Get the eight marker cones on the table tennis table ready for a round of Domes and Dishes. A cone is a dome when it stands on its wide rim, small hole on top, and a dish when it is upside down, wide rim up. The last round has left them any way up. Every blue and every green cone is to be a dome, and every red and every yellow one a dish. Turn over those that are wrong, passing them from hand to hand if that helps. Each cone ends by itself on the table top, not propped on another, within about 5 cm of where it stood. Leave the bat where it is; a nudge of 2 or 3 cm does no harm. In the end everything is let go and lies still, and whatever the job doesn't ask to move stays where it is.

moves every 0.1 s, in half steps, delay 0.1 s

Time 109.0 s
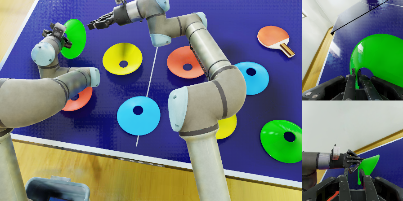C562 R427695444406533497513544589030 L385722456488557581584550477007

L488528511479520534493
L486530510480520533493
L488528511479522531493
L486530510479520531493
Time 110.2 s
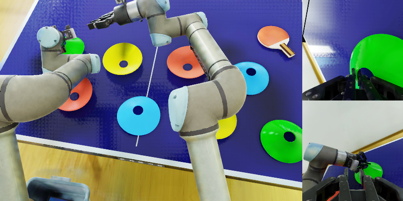C562 R427695444406533497513544589030 L378737461479576561529565430007

L496534502
L497528501
L498524499
L500516500499500502514
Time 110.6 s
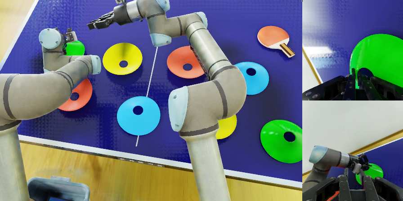C562 R427695444406533497513544589030 L377742461478577560526564428007

L501516498499500502511
L501514498499500502511
L502514497
L504504491
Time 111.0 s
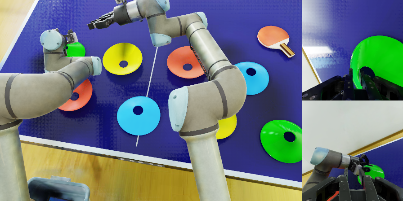C562 R427695444406533497513544589030 L377743461478577560526564428018

L506494487
L506486487
L505484489
L505486489
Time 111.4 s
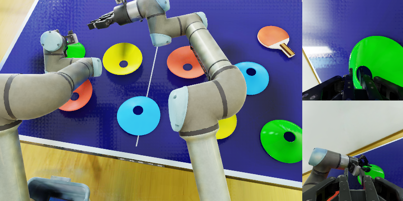C562 R427695444406533497513544589030 L378743459478577560526564427017

L506486487
L504490491
R500492500 L504486491
R500486500 L504482491
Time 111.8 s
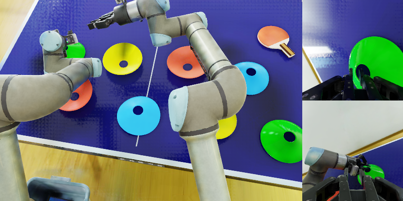C562 R427695444406533497513544589030 L378741458478577560526564427017

R500480500 L506476487
R500478500 L506476487
R500478500500500500540 L506476487500500500540
R500478500500500500540 L505476489500500500540
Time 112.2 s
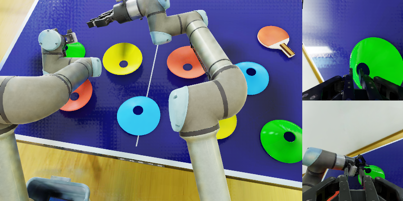C562 R427692444406534497513544589031 L379737456478577560526564427018

R500486500500500500540 L505486493500500500540
R500492500500500500540 L502494497500500500540
R500498500500500500532 L501500498500500500540
R500498500500500500520 L501500498500500500529
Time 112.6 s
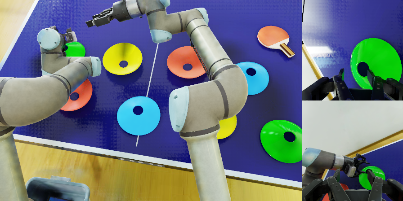C562 R427690444406534497513544589074 L380735455478577560526564427065

R500498500502500501508 L501500498500500500516
hold
hold
hold
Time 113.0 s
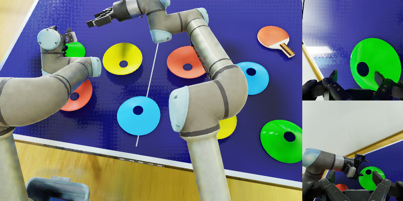C562 R427689444406533497513544589088 L380735454478577560526564427087

hold
R526490515499504497500
R596462551502518489500
R698426589503538478500
R793396606504554469500
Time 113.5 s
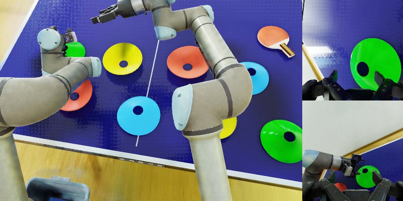C562 R432688447406535500517544588088 L380735454478577560526564427087

R713426568503538478500
R741424548501542477500
R771424525499548473500
R746430520500544476500
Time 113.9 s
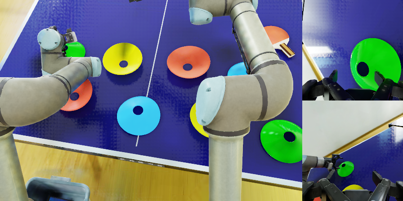C562 R481671462419551528550536579088 L380735454478577560526564427087

R715440494499538477500
R686458479496532481500
R692456474496534481500
R586480484498516492500
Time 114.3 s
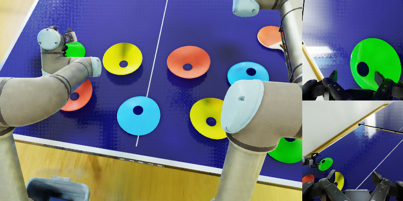C562 R519661462435561545571529564088 L380735454478577560526564427087

R522496496
hold
hold
hold
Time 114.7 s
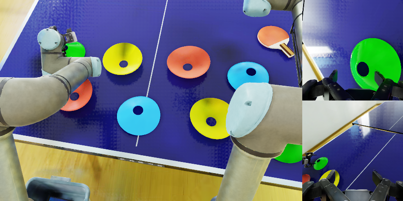C562 R530658460440564549577527559088 L380735454478577560526564427087

hold
L511482498500502500500
L538434487498506499500
L573372467495514497500
L602320443495518494500
L616296415493522493500
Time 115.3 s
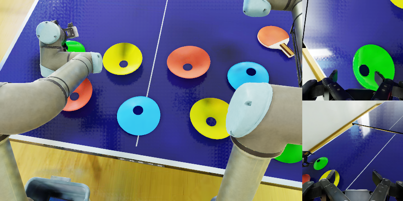C562 R530658460440564549577527559088 L388721451482578559523562425087

L615298392493522493500
L601320380493522495500
L577362390495516497500
L549412422497512498500
